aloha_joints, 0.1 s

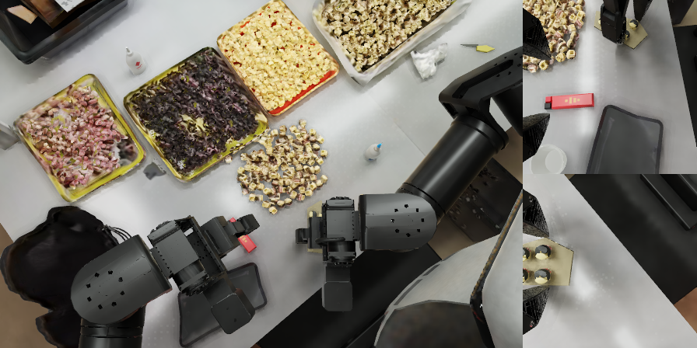R joints -43 -21 103 -112 50 49 81, 202 13 11, 1 0 -100, 63 78 0, 52. L joints -29 53 -46 -106 -44 -55 -63, 307 146 106, -4 -31 -95, 11 94 -31, 58. Camera 228 150 961, 16 -13 -98, -63 -78 0
[-0.512, 0.931, -0.809, -1.846, -0.769, -0.957, -1.108, 0.62, -0.749, -0.365, 1.801, -1.956, 0.872, 0.857, 1.406, 0.57]

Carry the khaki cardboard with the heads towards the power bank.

[-0.512, 0.931, -0.809, -1.846, -0.769, -0.957, -1.108, 0.63, -0.746, -0.361, 1.807, -1.951, 0.873, 0.852, 1.401, 0.70]
